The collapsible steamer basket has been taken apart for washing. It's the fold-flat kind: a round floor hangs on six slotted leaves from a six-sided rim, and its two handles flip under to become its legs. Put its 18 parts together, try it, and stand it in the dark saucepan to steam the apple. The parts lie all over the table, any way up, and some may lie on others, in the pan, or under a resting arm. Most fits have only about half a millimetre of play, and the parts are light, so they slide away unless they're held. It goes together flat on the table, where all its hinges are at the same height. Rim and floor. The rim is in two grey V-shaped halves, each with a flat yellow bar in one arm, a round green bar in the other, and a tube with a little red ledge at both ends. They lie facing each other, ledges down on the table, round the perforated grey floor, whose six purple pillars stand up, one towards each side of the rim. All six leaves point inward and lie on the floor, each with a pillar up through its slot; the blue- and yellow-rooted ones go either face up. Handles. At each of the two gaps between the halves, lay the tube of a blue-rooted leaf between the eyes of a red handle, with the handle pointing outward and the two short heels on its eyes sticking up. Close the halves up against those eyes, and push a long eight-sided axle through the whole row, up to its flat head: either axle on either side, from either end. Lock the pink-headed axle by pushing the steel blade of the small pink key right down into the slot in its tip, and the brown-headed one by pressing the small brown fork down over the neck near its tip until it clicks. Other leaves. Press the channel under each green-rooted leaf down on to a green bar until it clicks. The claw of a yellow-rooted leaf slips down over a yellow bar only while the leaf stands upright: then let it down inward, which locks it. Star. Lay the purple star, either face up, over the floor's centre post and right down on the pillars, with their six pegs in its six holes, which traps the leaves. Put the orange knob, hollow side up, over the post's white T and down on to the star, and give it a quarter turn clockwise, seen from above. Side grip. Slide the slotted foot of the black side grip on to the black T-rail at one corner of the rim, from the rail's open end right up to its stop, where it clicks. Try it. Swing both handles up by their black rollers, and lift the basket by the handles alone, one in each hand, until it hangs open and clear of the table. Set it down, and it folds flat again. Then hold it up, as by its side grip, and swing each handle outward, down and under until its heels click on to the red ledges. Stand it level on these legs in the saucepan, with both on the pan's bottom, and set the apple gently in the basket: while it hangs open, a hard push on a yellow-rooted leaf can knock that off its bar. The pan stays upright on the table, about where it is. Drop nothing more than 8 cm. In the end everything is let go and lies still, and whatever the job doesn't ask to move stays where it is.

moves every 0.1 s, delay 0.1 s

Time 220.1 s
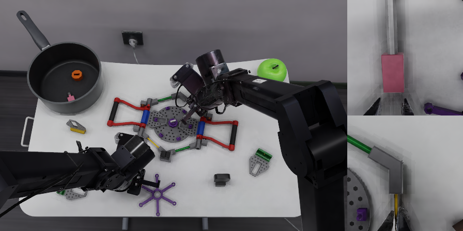C565 R514709355470592526566500575003 L473709303505598521598499478017

R506511489495500497498 L500500499500500500495
R505511490496500497498 L500500499500500500495
R505511490496500497498 L499500499500500500495
R505511490496500497498 L500500499500500500495
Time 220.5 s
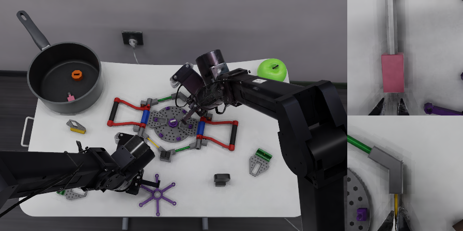C565 R514709355470592526566500575003 L473709303505598521598499478009

R506511489495499497498 L500500499500500500495
R506511489495500497498 L500500499500500500495
R505511490496500497498
R505511490496500497498
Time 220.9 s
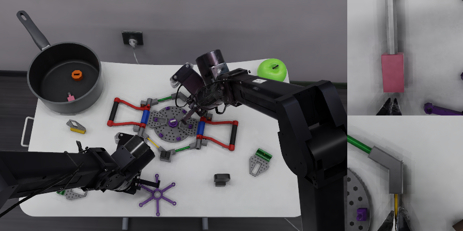C565 R514709355470592526566500575003 L474709303505598521598499478000

R505511490496500497498
R506511489495500497498
R506511489495500497498 L499500500500500500508
R505511490496500497498
R505511490496500497498
R505511490496499497498
R506511489495500497498
R506511489495500497498
R505511490495500497498
R505511490496500497498
R505511490496500497498 L501500503500500500490
R505511490496499497498 L502500506
R506511489495500497498 L502500506
R506511489495500497498 L500501504
R505511490496500497498 L498502502
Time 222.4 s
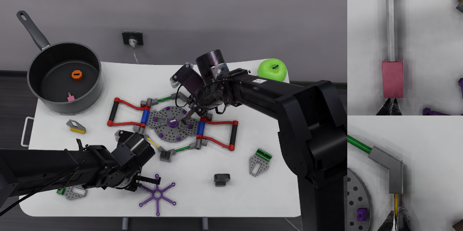C565 R514709355470592526566500575003 L474709305506597522598499480000

R505511490496500497498 L499501503
R505511490496500497498 L501501504
R506511489495500497498 L503501504
R506511489495500497498 L503501504
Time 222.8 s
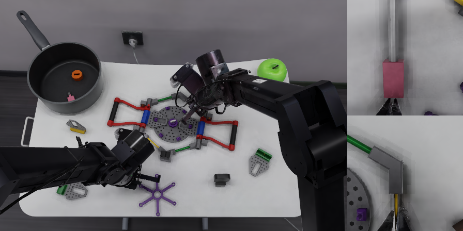C565 R514709355470592526566500575003 L474709306506597522598499480000

R505511490496499497498 L503501503
R505511490496499497498 L503501503
R505511490496500497498 L502501504
R505511490495500497498 L501502504
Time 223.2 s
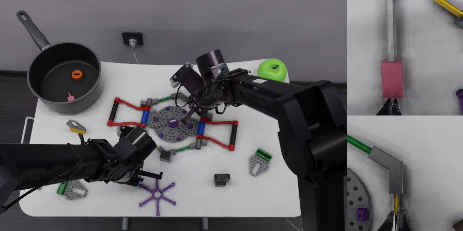C565 R514709355470592526566500575003 L475709308506597522598499479000

R505511490495500497498 L500502504
R505511490496500497498 L499501504
R505511490496500497498 L499501504
R505511490496500497498 L499501504
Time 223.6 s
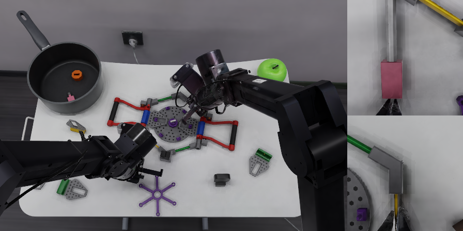C565 R514709355470592526566500575003 L475709310506597522598499480000

R506511489495499497498 L500502504
R506511489495499497498 L501501504
R505511490496500497498 L502501503
R505511490496500498498 L503501503
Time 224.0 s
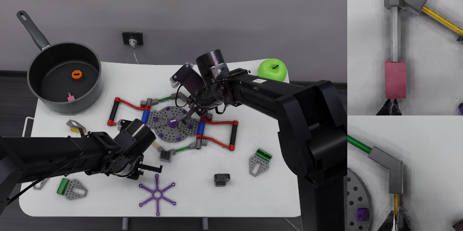C565 R514709355470592526566500575003 L475709312506597522598499480000

R505511490496500497498 L504502502
R505511489495500497498 L504502502
R506511489495500497498 L503502503
R505511490496499497498 L502501503
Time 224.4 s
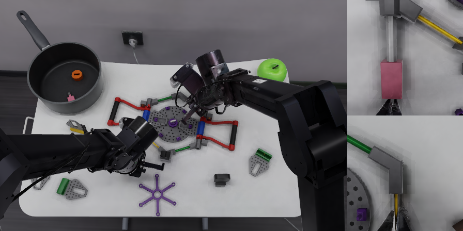C565 R514709355470592526566500575003 L476709313506597522598499480000

R505511490495499497498 L501501505
R505511490495500497498 L501501506
R505511490495500497498 L501501506
R505511490496500497498 L501502506
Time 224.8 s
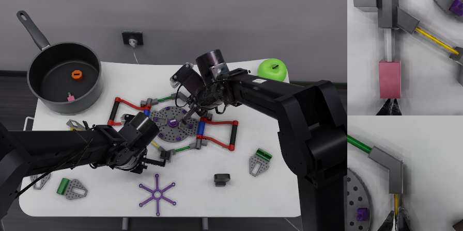C565 R514709355470592526566500575003 L477709316506597522598499480000

R505511490496500497498 L501502506
R505511490496500497498 L502501506
R505511489496500497498 L502501506
R506511489495500497498 L501501507
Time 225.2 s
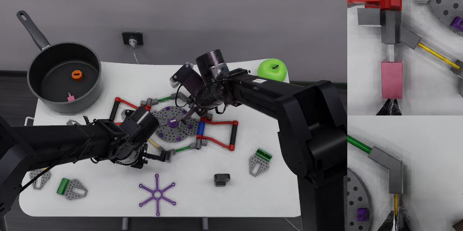C565 R514709355470592526566500575003 L477709319506597522598499480000

R506511489495500497498 L501502506
R505511490496499497498 L502501505500501500500
R505511490496499497498 L502501505
R505511490495500497498 L503500507501500500500
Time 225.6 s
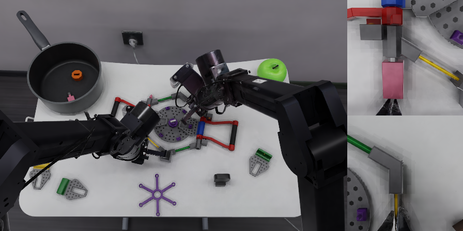C565 R514709355470592526566500575003 L477709321506597522598499480000

R505511490495500497498 L503500508
R505511490495500497498 L503500508
R505510490496500497498 L503499508502500499500
R505511490496500497498 L503498507
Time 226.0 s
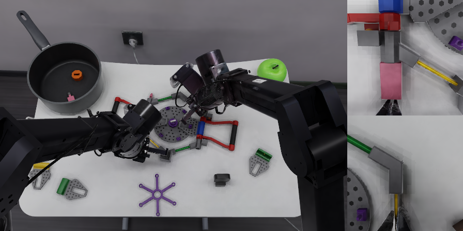C565 R514709355470592526567500575003 L478709322505598521598499479000

R505511490496499497498 L503498507503500499500
R505511490496499497498 L503498507
R505511489496499497498 L503498507
R505511489495499497498 L503498507
R505511489495499497498 L503498507
R505511490496499497498 L503498507
R505511490496499497498 L503498506
R505511490496499497499 L500500500500500500500
R505511489495499497499
R505511489495499497499
R505511489496499498499
R503505495498500499499
R500499500500500500499
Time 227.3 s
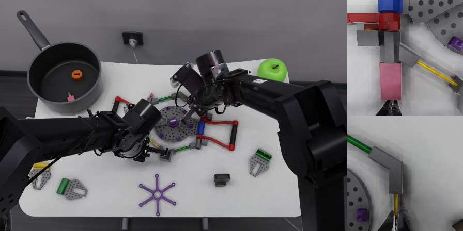C565 R515709355470591527567500574002 L478709322505598521598499479000

hold
R501502497
R501502498499500499514
R501502498499500499511
R501501498499500499507
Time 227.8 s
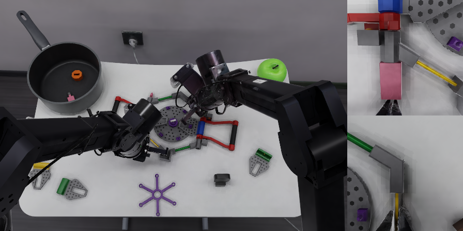C565 R515709354471592525567501574012 L478709323506597522598499479000

L498501497
R500499502 L498501497
R499499503 L498501497
R499499502 L498501497
R499499502 L498501497
R499499503 L498501497
R499499503 L499501497
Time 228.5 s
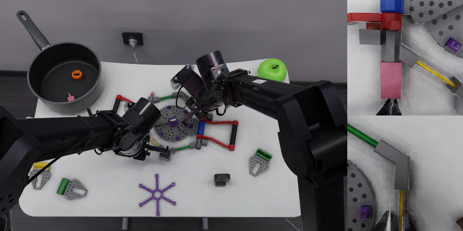C565 R515709354471592525567501574012 L478709323506597522598499480000

R499499502 L499501498
R499499502
R499499502
R499499503 L500501498
R499499503 L500501498
R499499502
R499499502
R499499502
R499499502
R499499502
R499499502
R499499502
R499499502
hold
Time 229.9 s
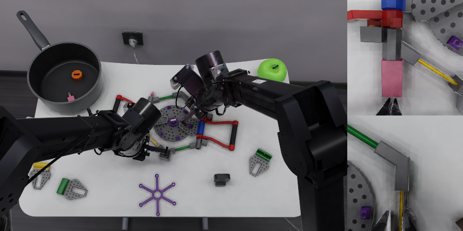C565 R515709354471592525567500574012 L478709323505597522598499480000

hold
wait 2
R501493500
R501486500
R502485501498504500500
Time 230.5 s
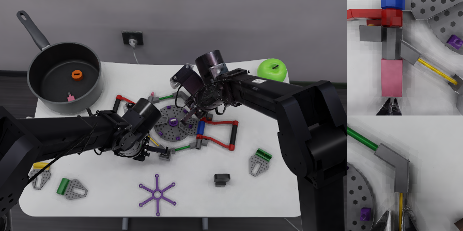C565 R515708354471592525567501574012 L478709323505598521598499480000

R503486503497509501500
R506490503494515501500
R508493503492519501500
R509494504492521501500
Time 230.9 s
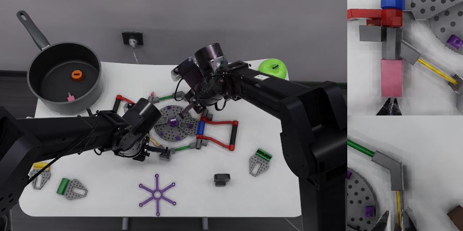C565 R515703356473593525577505564012 L478709323505598521598499480000

R511498503492522501500
R511500501491522500516 L498490494
R510499502492522500516 L497480488
R511499501492522500510 L503478497500505498500
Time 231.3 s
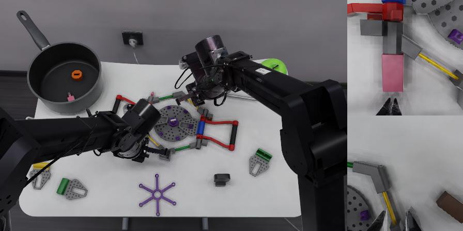C565 R518702358479595523591511541026 L477706320505598521598500478000

R512499501492522500500 L509483510500509497500
R512499501493522500500 L513488519500515495500
R511499501493522499500 L515491523500518495500
R511499501493522499500 L515494523501520494519
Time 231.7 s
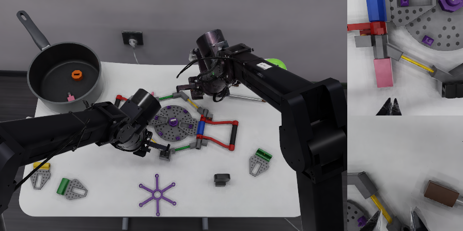C565 R521701360484597520598513514028 L481701326514597519593494465000

R512499500493523499500 L515494524502521494519
R513499500494523499500 L515494524503522493513
R512499500494523499500 L514493525504521493500
R512498500495522499500 L513493525505521493500
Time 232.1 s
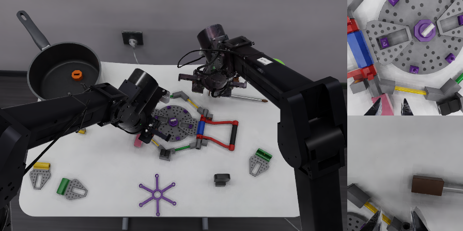C565 R523701361489598517598513486028 L486700334526595516581488443018

R512498499495522498500 L513493526506521493500
R513498500495523498500 L511493526507520492500
R513499499495523498500 L510494525508520492500
R514499499495523498500 L510493526509520492500
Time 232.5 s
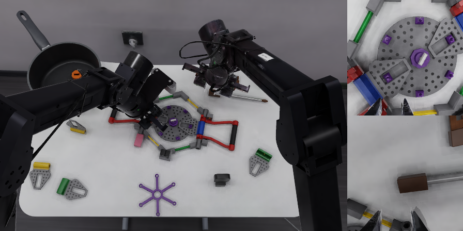C565 R527700362494599514591511460028 L489699344537591515564486424018

R513499499495523497500 L510493527510520492500
R513498498496523497500 L508493527511519492500
R514498497496523497500 L507494526512519492500
R514498498497523497500 L506497526513519492500
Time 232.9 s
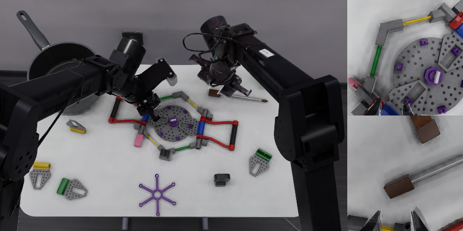C565 R530699363499599511577507436028 L491698353548586516544491411018

R514498498497523496500 L506500526513518492500
R514498497497523496500 L504499516509512495500
R514498497497523496500 L504496507505506497500
R515498497497523496500 L505494503502503497500
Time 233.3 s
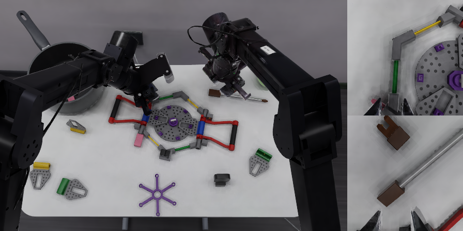C565 R533698363505600508556504417028 L491700358554582516530499405018

R515498496497523495500 L504494503502502497500
R515498495497522495500 L503495502
R515498495498522495500 L503496502
R516498495498523495500 L503496502
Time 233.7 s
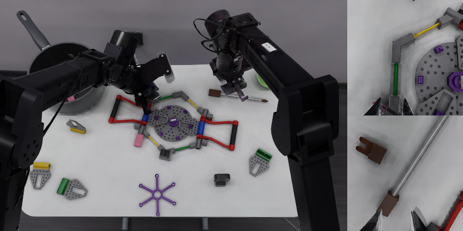C565 R537697363510599504532500405028 L492699359555582516530499404018

R516498496499523494500 L502496502
R515498496499522494500 L502496502
R514498495499520494500 L503496502
R512499495499515495500 L503495502
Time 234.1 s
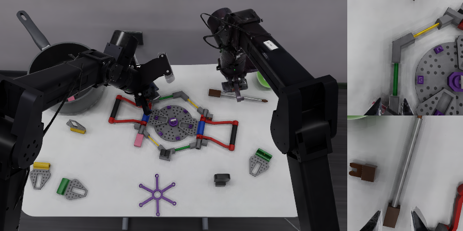C565 R541697363515599501506500400028 L492699359555582516529499404018

R511501495499514496500 L503495502
R511502496499515496500 L502496502
R512503496499515495500 L502496502
R510501495499509496500 L502495502
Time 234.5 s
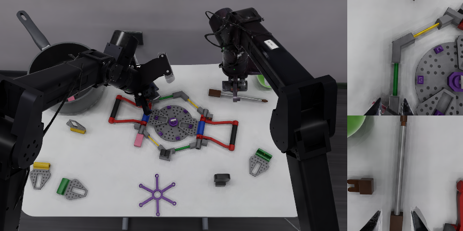C565 R543698363518598498488501401028 L492699359555582516529499404018

R507500496499504497500 L503495502
R505499496499501497500 L503496502
R505498497 L503496502
R504498497 L502495502
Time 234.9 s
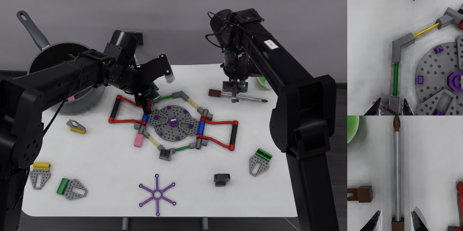C565 R544698363519598498485501401028 L492699359555582516529499404018

R504498497 L503495502
R504498497 L503496502
R504498497 L503496502
R504498497 L503495502
R504498497 L503495502
R503498497 L502496502
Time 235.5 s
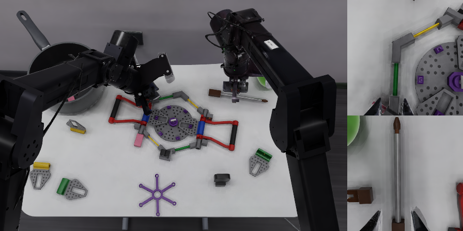C565 R544698362520598497485500401028 L492699359555582516529499404018

R502499498 L502496502
R501499499 L503495502
L503495502
L503496502
L503496502
L502495502
L503495502
L503496502
L502496502
L503495502
L503496502
L502496502
L502495502
L503496502
L509503504
L513509505501502497500
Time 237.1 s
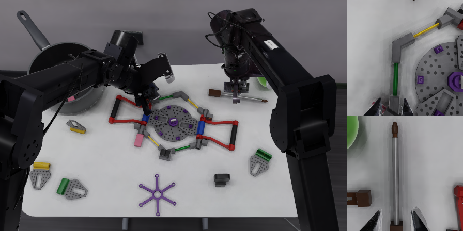C565 R545698362521598497485500401028 L492700359555582516529499404018

L515511505501502497500
L512506505502502497500
L511502506502501497500
L510501506502500497500
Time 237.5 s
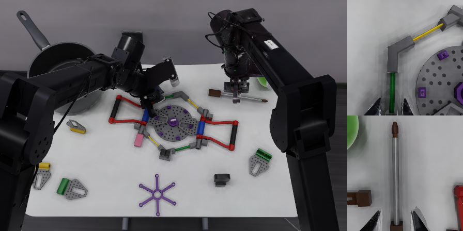C565 R545698362521598497485500401028 L496705360556582516527500404018

L509502504
L508502504
L507500504
L506499505
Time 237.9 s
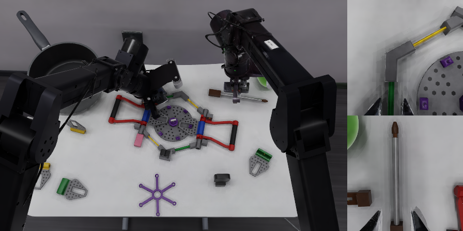C565 R545698362521598497485500401028 L497708360556581516527500404018

L507500505
L506500504
L504498503
L503496504
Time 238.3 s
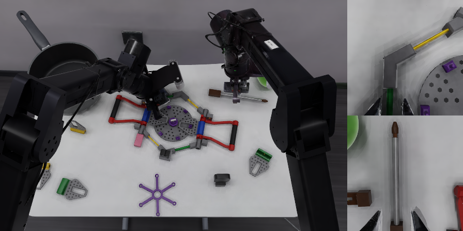C565 R545698362521598497485500401028 L499709360557581515527499404018

L503496504
L502496504
L502496504501500499482
L502496504501500499482
L502496503501500499493
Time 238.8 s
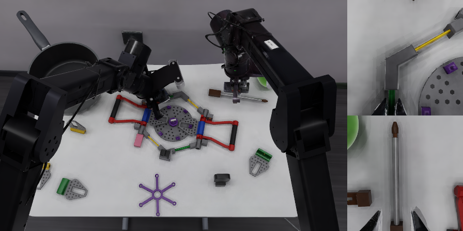C565 R545698362521598497485500401028 L499709361557581516527500404006

L502496502501500499495
L502496502501500499495
L502496502501500499495
L502496502
L502496502
L502496502
L501497502
L501497502
L501497502
L501497502
L501497502
L501498501
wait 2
L501498501
hold
L499502499499500500495
L498505497498500501495
L497507496498500502495
L495509495497500503495
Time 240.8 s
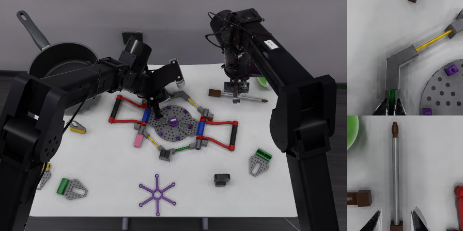C565 R545698362521598497485500401028 L499709361557581516527500404006

L495511494497500503495
L494512493497499503495
L494512493497499504495
L494512493497499504495
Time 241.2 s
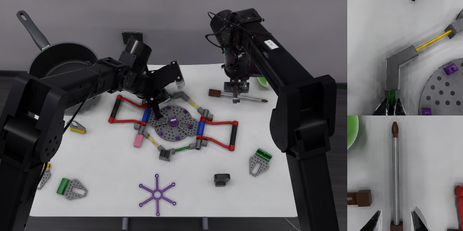C565 R545698362521598497485500401028 L499709361557581516527499404006

L494512493496499504495
L493512494496499504495
L493512493497499504495
L494512493497500504495
L494512493497500504495
